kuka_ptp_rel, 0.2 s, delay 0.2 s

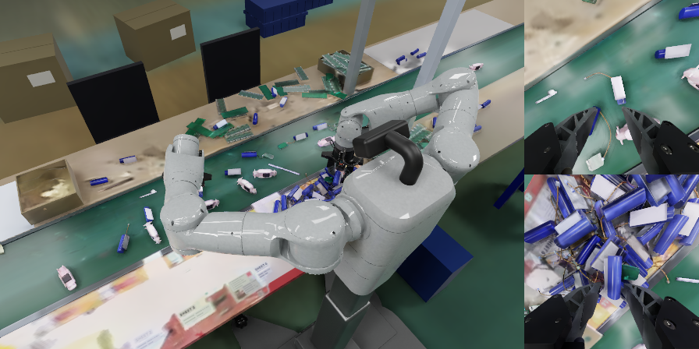R joints 11 -30 -35 -118 1 15 63, 330 -221 61, 1 -1 -100, 77 64 0, 38. L joints 9 -41 4 -72 -69 58 -12, 560 282 73, 30 -7 -95, -52 -85 -10, 40. Camera -264 496 1050, 56 -35 -75, -53 -85 0

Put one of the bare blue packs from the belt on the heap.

R: PTP_REL {A1 -0.04, A2 0.00, A3 0.00, A4 0.00, A5 -0.02, A6 0.06, A7 0.00}
R: GRIP(37.2)
L: PTP_REL {A1 1.30, A2 0.40, A3 -0.87, A4 -0.58, A5 -2.29, A6 -2.13, A7 1.35}
L: GRIP(41.4)
